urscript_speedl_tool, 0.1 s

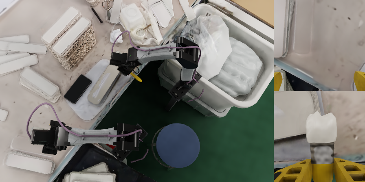R -62 1169 454, -19 96 19, 63 -3 78, 26. L -395 1056 71, -51 86 8, 15 0 99, 90. Camera 1260, 0 96 27, 100 0 0

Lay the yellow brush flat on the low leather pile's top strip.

speedl(in_tool([0.074, -0.098, 0.018, 0.45, 0.02, -1.27]), a=5) # right
rq_move(204) # right
speedl(in_tool([0.000, 0.000, 0.000, 0.00, 0.00, 0.00]), a=5) # left
rq_move(13) # left
